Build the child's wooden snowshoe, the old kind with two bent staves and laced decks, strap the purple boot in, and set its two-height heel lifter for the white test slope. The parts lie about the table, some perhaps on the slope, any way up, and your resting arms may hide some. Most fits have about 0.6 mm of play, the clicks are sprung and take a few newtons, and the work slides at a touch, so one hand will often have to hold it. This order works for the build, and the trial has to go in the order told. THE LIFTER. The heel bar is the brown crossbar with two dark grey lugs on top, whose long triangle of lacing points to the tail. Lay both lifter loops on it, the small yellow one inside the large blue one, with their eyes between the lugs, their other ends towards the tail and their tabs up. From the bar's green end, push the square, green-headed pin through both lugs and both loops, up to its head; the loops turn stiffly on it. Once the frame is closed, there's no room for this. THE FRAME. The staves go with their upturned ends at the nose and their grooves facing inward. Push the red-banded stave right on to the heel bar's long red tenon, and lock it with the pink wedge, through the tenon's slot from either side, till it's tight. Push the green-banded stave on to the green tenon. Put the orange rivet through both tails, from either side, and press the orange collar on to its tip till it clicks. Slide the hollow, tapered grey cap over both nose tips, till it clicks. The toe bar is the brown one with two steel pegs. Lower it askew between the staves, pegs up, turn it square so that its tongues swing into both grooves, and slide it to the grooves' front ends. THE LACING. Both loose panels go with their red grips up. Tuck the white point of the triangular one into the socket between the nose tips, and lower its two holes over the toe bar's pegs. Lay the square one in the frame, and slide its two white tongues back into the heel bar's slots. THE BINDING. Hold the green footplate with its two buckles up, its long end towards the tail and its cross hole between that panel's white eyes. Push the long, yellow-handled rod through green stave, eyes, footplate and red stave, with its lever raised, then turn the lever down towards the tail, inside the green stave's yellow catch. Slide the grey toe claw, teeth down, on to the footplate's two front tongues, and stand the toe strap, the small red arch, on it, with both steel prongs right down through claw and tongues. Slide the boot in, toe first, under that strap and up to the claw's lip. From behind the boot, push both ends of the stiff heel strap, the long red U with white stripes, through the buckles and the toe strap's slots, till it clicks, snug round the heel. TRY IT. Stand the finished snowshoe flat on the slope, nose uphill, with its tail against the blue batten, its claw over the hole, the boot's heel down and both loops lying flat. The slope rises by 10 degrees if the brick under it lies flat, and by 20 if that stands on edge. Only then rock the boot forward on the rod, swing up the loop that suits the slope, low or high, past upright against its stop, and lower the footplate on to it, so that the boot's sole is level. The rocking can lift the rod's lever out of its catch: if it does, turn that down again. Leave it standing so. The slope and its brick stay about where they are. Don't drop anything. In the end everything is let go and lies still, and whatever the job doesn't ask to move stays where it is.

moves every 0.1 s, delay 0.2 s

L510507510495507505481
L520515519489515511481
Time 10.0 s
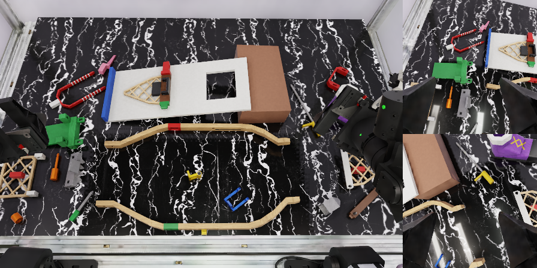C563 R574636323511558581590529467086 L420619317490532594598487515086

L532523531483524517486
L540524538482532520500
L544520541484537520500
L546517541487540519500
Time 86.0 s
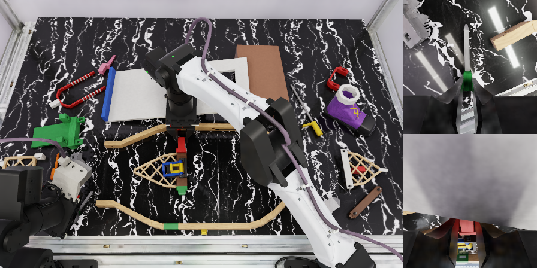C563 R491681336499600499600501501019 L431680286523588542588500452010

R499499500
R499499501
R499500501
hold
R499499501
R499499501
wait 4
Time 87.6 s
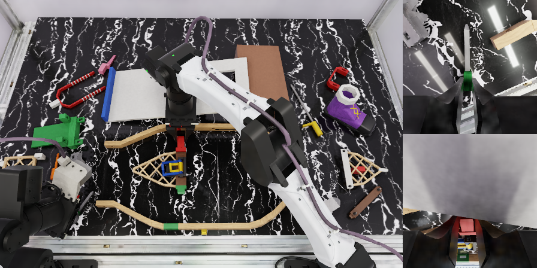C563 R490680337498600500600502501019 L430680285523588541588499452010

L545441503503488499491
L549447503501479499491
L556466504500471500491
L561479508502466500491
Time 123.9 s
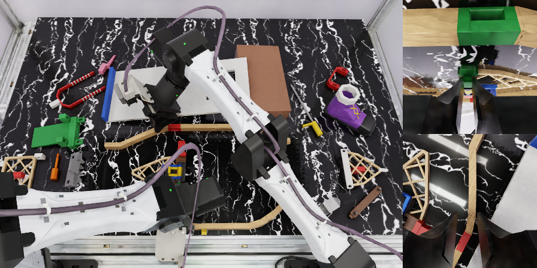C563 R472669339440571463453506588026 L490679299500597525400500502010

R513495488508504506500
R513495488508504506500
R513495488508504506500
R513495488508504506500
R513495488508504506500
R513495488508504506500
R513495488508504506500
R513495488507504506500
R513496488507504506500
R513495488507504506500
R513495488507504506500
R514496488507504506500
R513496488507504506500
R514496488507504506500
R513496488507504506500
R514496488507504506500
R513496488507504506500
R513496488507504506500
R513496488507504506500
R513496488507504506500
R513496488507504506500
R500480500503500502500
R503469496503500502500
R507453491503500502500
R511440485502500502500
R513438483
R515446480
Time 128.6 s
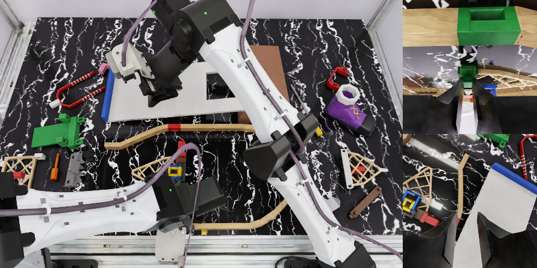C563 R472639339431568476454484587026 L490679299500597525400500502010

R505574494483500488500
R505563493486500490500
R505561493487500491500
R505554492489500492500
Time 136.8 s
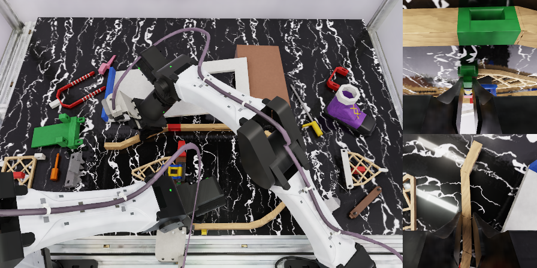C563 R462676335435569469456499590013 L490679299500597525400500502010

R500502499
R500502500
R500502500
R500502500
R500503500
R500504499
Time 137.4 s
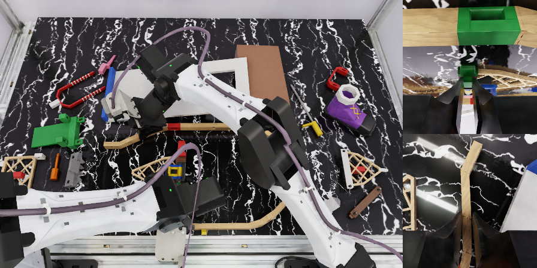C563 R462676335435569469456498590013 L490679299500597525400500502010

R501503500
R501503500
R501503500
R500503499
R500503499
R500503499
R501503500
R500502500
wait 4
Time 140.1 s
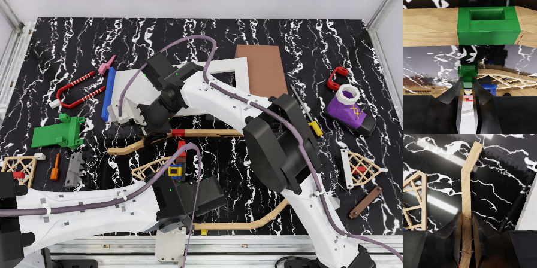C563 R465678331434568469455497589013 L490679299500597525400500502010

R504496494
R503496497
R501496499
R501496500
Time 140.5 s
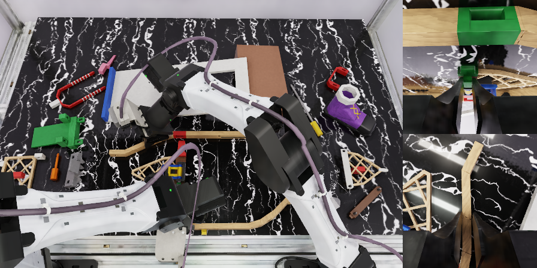C563 R466678330434568468455499589013 L490679299500597525400500502010

R501496501
R501496502
R500497502
R499497502
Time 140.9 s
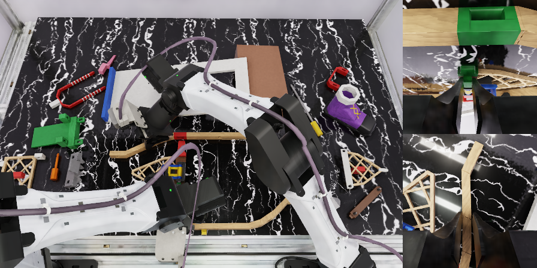C563 R467677329435569468456500590013 L490679299500597525400500502010

R499498502
R499499502
R499499502
R499499502
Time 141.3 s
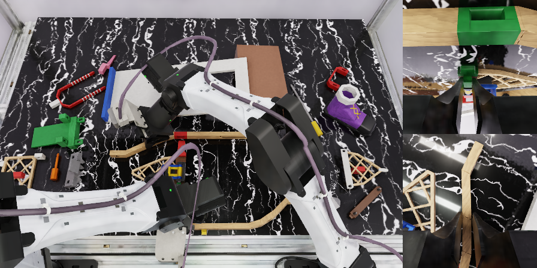C563 R467677329435569469456499590013 L490679299500597525400500502010

R499499502
R499499502
R499499502
R499499502
R499499502
R499499502
R499499502
hold
R498499501501499501518
R498499501501499501518
R499499501501500501517
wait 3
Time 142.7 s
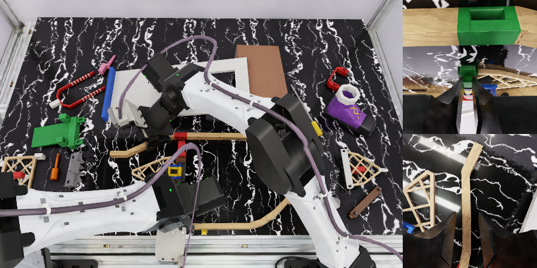C563 R466677330435569469456499590030 L490679299500597525400500502010

hold
hold
R501501498
R508495501
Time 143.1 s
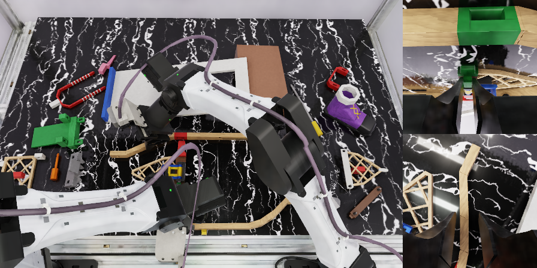C563 R466676330434569470456497590030 L490679299500597525400500502010

R516489504
R527479507499501496500
R537470511498502493500
R546469512500509481500
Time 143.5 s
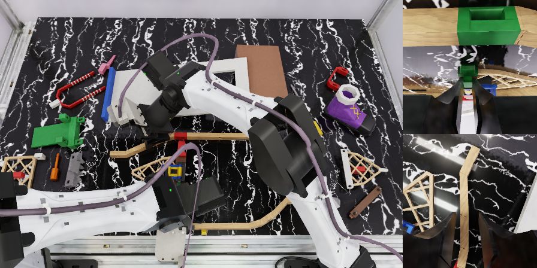C563 R468673330434569470456497590030 L490679299500597525400500502010

R549470512502515470500
R554481506504520460500
R559492503504524455500
R562507499505526452500
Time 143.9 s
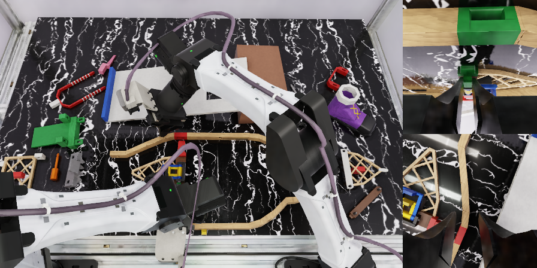C563 R479663336445580479465501594030 L490679299500597525400500502010

R562515499506526452500
R554522501507523458500
R547528503508520464500
R534526504505514474500
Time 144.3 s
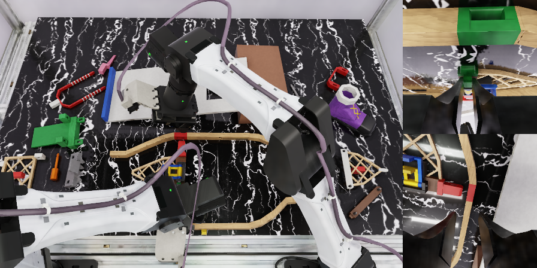C563 R493663336477597493488504599030 L490679299500597525400500502010

R524525501502509481500
R515520500500505487500
R511520498498503490500
R509520496497501491500
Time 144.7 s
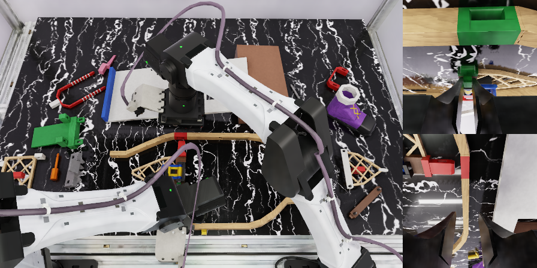C563 R499665338491600501498499600030 L490679299500597525400500502010

R508520495496501492500
R506519495496500493500
R505514496497500495500
R503506497498500497500
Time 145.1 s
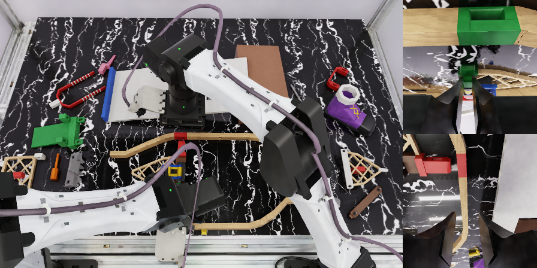C563 R501668338496600500500500600030 L490679299500597525400500502010

R501499499
R500497500
R499497501
R498497501
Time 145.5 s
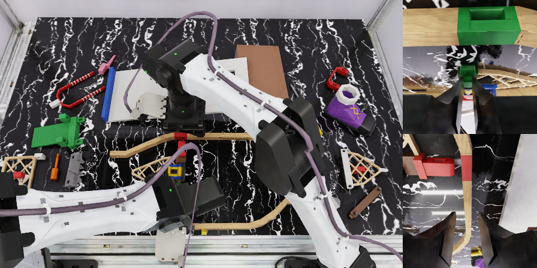C563 R502670336499600498500502600030 L490679299500597525400500502010

R498498502
R497498503
R497498503
R498498503
R499498502
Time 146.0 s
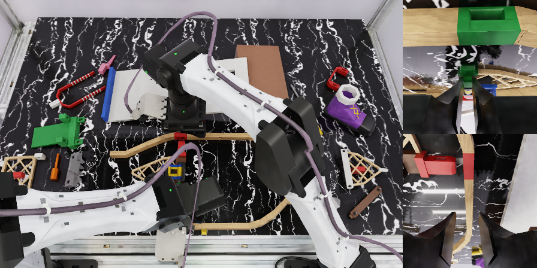C563 R502670336499600498500502600030 L490679299500597525400500502010

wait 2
R500508500501501500500
R501516500
R501520499501501499500
R502521498
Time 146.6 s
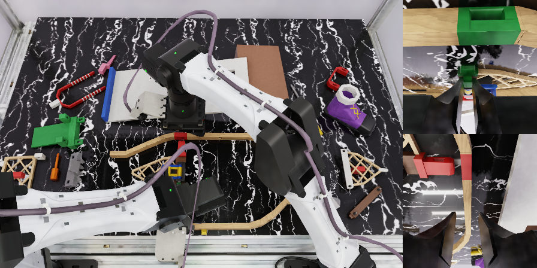C563 R502671337499600499500501600030 L490679299500597525400500502010

R500517499
R499516499
R500515498
R500513498
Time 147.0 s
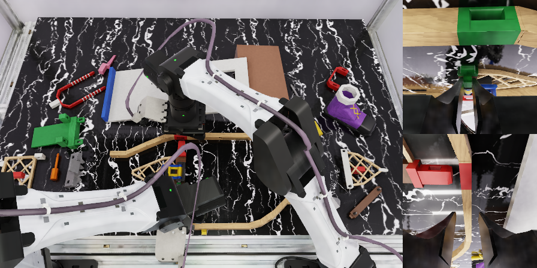C563 R502676337499600499501501600030 L490679299500597525400500502010

R501513498
R501514497
R502515497
R502513496
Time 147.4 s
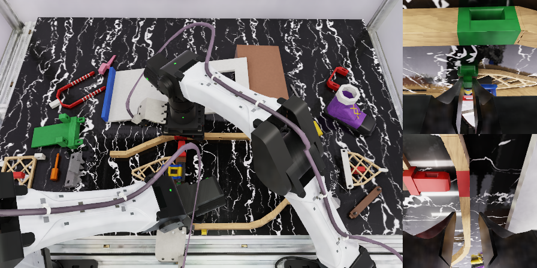C563 R501677337499600500501500600030 L490679299500597525400500502010

R502511496
R503510496
R503510495
R504510495
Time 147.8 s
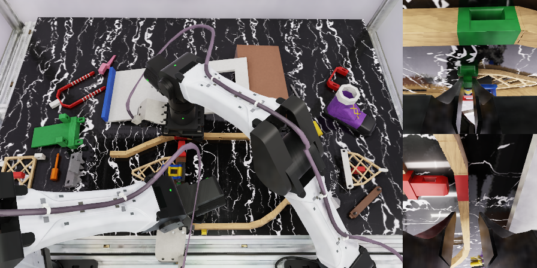C563 R501678338498600500501500600030 L490679299500597525400500502010

R504509495
R503507495
R501504498
hold
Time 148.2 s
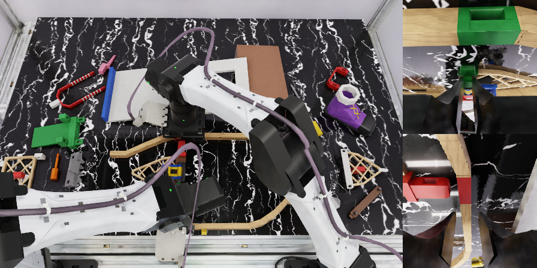C563 R502680337499600499501501600030 L490679299500597525400500502010

hold
hold
hold
R501500500500500499471
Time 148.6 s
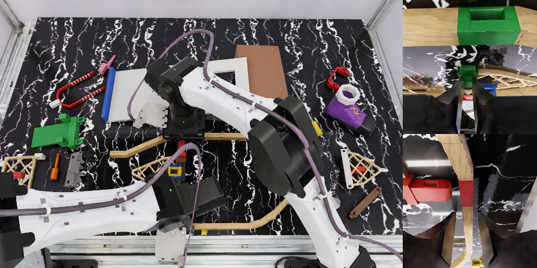C563 R502681336499600499501501600030 L490679299500597525400500502010

R501500500500500499471
R501500500500500499482
R500500499500500499488
R500500500500500500488
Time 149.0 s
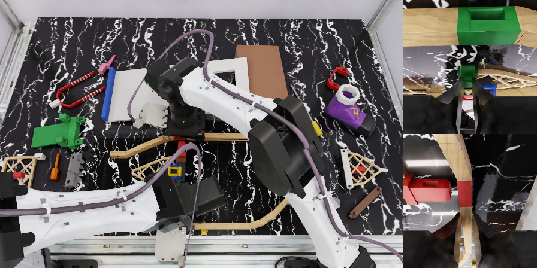C563 R502681337500600500501500600013 L490679299500597525400500502010

R500500500500500500488
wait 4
R500492500
R500484500
R501482502
R502480504499501501490
R501485506
R502492506
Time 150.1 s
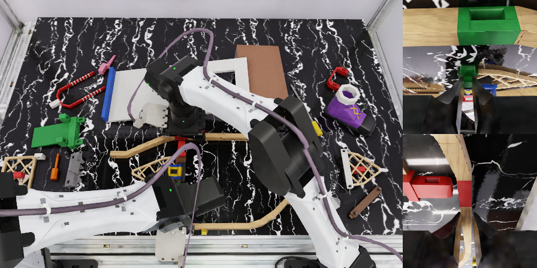C563 R502679336501600499501501600013 L490679299500597525400500502010

R502498504
R503501505499501502490
R503501506
R502500506
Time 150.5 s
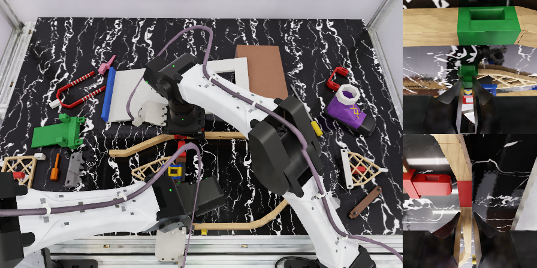C563 R502679337501600499501501600013 L490679299500597525400500502010

R502499506
R502498505
R502497505
R502497505
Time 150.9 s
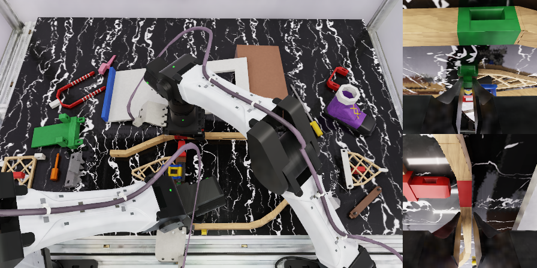C563 R502680337501600498501502600013 L490679299500597525400500502010

R502497505
R502496504
R500496502
R498496501
R497497500
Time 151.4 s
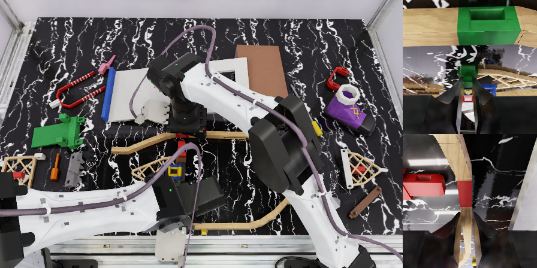C563 R503680338500600498503502600013 L490679299500597525400500502010

R497497500
R498497500
R498497500
R498497500
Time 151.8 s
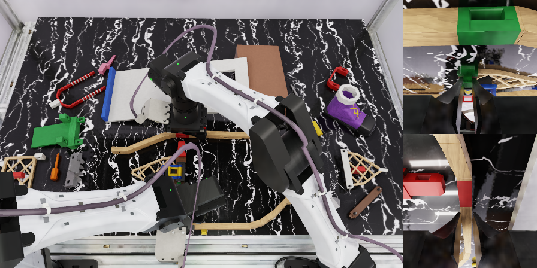C563 R503680338499600497502503600013 L490679299500597525400500502010

R499497500
R499497500
R499497500
R499497500
R500497500
R500497501
R500497501
R500497501
R500497500
R500497500
R500497500
R500498498
R499499495
R500500494
R501503491500501499490
R500505489
R499506490
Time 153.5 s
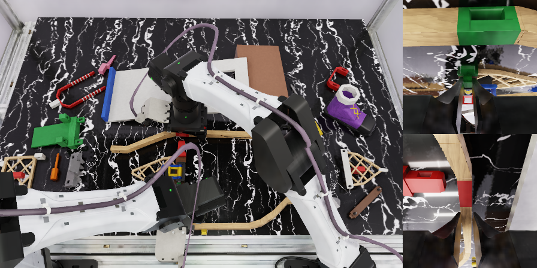C563 R503679338498600498502502600013 L490679299500597525400500502010

R498505492
R499504495
R500503496
R501503496
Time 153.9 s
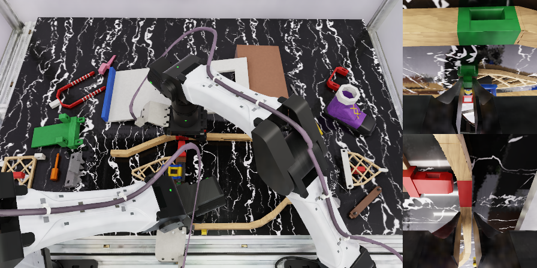C563 R503679336499600498501502600013 L490679299500597525400500502010

R501503496
R501503496
R501502497
hold
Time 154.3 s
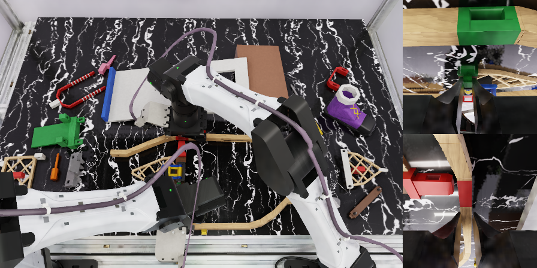C563 R503680335499600498503502600013 L490679299500597525400500502010

hold
hold
hold
hold
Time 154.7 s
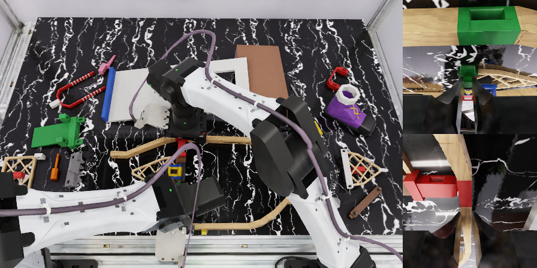C563 R503680335499600498503502600013 L490679299500597525400500502010

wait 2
R500501499501500499490
R499501497
R499501494
R498500493
R498500495
R499499498
hold
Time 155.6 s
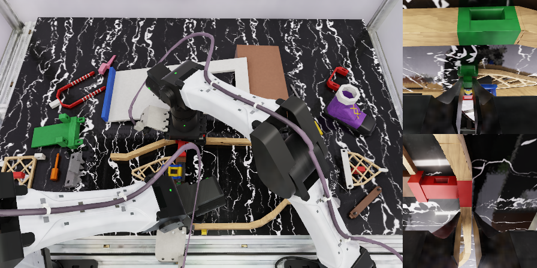C563 R503680333500600498503502600013 L490679299500597525400500502010

hold
hold
R500502489497499499490 L500499504501499499491
R501503477493498498490 L501497507503499499491
R501503474494498498490 L501497507
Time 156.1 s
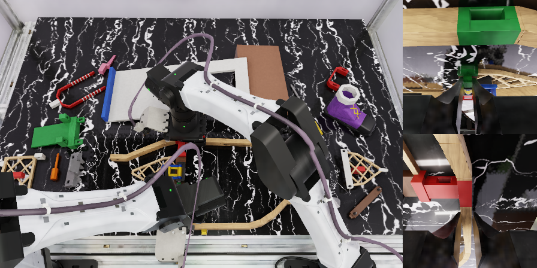C563 R503681333500600499503501600013 L490679299500597525400500502010

R501503474494498499490 L502497506
R501503477495499499490 L502498506
R501503480496500500490 L502498506
R501503482497500500490 L502498505
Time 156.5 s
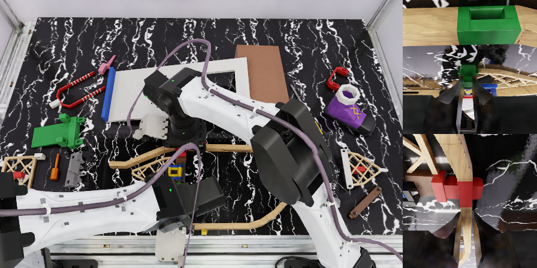C563 R503681327502600496501504600013 L490679299500597525400500503010

R501503482497500500490 L502498505
R501503483495500500490 L501497506503499499491
R501503482494499499490 L501497508503498499491
R501503482493499498490 L501497508503499499491
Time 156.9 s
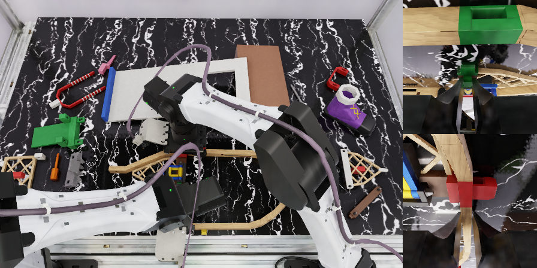C563 R503681325500600498502502600013 L490679299501597525400500503010

R501503482493499498490 L501497507503499499491
R501503487494499499490 L501498505
R500502491496499499490 L501498504502499499491
R500501494497499500490 L500499503501499500491
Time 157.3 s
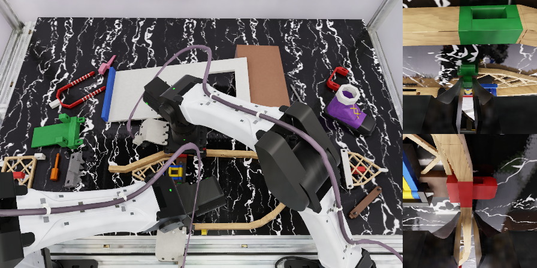C563 R503681325500600498502502600013 L490679299501597525400500503010

R499501497498500500490 L500499501
R499500499499500500490 L500500500500500500491
R498500502500500501490 L499501499
R498499505501500501490 L499501498499500500491
R498499505 L499501498
R498499504 L499501498
R498499504 L499501498
R498499504 L499501498
R498499503 L499501498
R498499503 L499501498
R498499503 L499501498
R498499503 L499501498
R498499503 L499501498
R498499503 L499501498
R497499503 L499501498
R497500502 L499501498
R498500502
R499500501
R499501501 L500501498
L500501498
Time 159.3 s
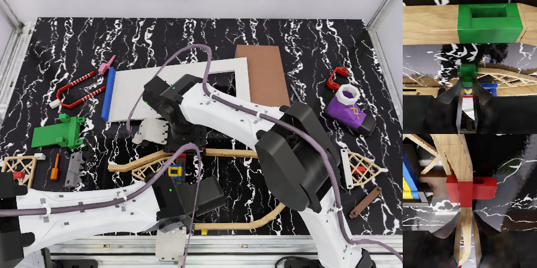C563 R502680325500600499502501600013 L490679299500597526400500502010

hold
L500501498
L499501498
L500501499
L499501498
L500501498
L500501498
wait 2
R500502500500500500518 L500501499499500500514
R500502500500500500518 L501501499499500500514
R500501500500500500517 L501501500500500500513
R502503498 L500499503
R504503496 L499498504
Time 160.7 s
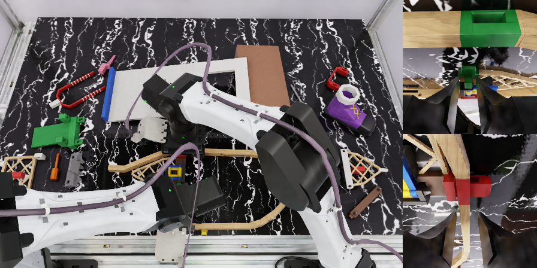C563 R501680326499600500502500600030 L490679298502597523400501503023

R504503497 L499498504
R504503497 L499499504
R503503497 L499499504
R503503496 L499499504
R504493496 L499499502
R504483497
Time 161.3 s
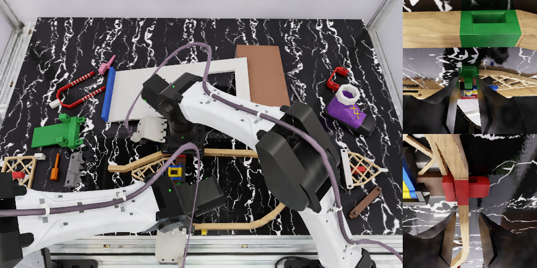C563 R501680326498600500502500600030 L490679298501597524400501502023

R506470497499501500500 L500490498
R506458498500500502500 L500480495
R520460500499501515500 L499466495499498499500
R536464500499501526500 L501453496500496496500
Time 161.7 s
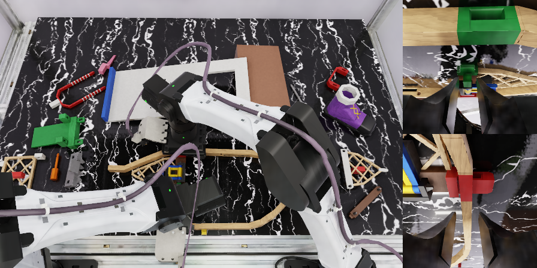C563 R503678325501600498502502600030 L489679298499597525400498502023

R555473499497501538500 L494450511500484491500
R559481504498501546500 L483456524498472489500
R548493507503498550500 L472465537497461487500
R538500507509495551500 L467469545495455485500
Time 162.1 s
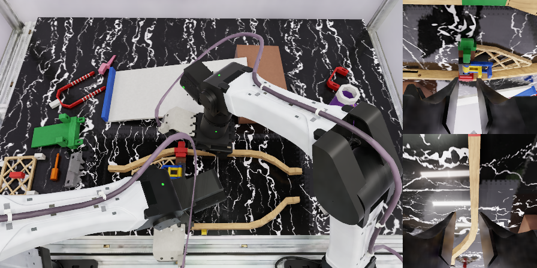C563 R522670323477597494508508599030 L488666301502597526400504493023

R523502505513493545500 L469474544496454483500
R513499506516492539500 L473476543496454481500
R497492509516492528500 L475483543497454480500
R488488509513492519500 L475489544497453479500
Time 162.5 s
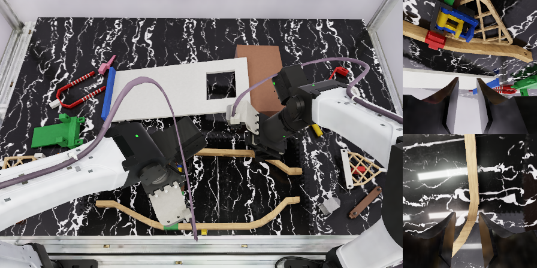C563 R539674322445584498510509599030 L477660315500597525412512453023

R484486507509493513500 L476496546497453479500
R487487504506496509500 L478500547497453479500
R490489502504497507500 L481499550499453478500
R491490501503498506500 L482497553501453477500
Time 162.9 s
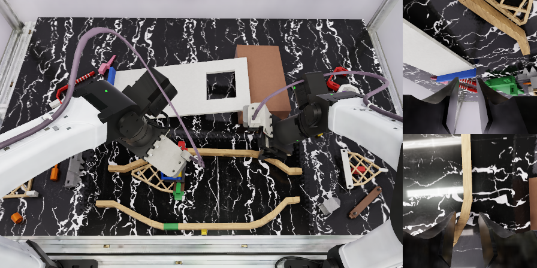C563 R539674324433574503505501600030 L463657331503597524452523415023

R493491500502498505500 L483495555502453476500
R495495499501499504500 L482495556503453475500
R498498498 L482496557503453475500
L481496557504454475500
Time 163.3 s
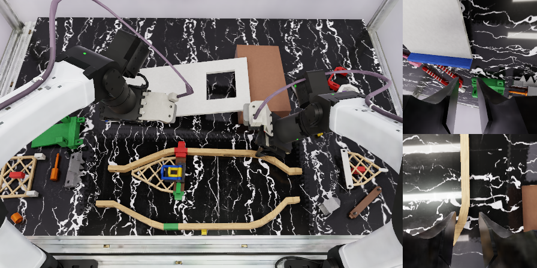C563 R537671325430571504503498600030 L453657346506596527500527404023

R501502498 L481498558504454475500
R501502499 L481501559505454475500
L481508560506453475500
L480516561507453474500
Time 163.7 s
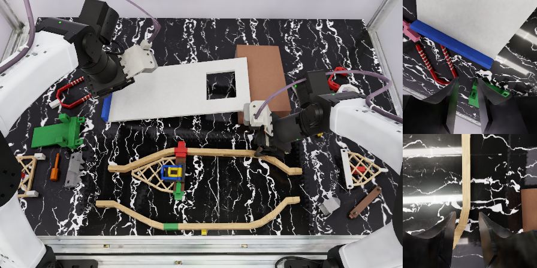C563 R536671324429570503503498600030 L442657362508594532548524416023

L480523561507455475500
L481527562508456475500
L486521556509463478500
L492515548510469481500
